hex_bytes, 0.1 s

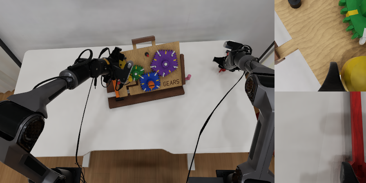R 397 840 512, 17 91 37, 92 0 -40, 23. L -109 663 427, 33 77 55, -42 64 -64, 57. Camera 873, -5 91 41, 100 6 0

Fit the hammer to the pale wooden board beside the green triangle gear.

81C7EC79B8088027F8FFF7FD80C7968008008006BF
